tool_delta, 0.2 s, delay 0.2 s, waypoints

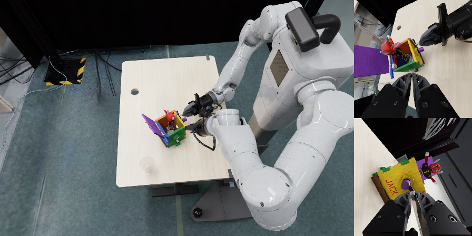R 29 973 595, -84 1 -54, -21 -93 30, 8. L 55 890 459, -46 82 35, 89 41 21, 0. Camera 1071, 0 86 50, 100 0 0

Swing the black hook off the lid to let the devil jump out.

R499498500500500502492 L501500501500500500500
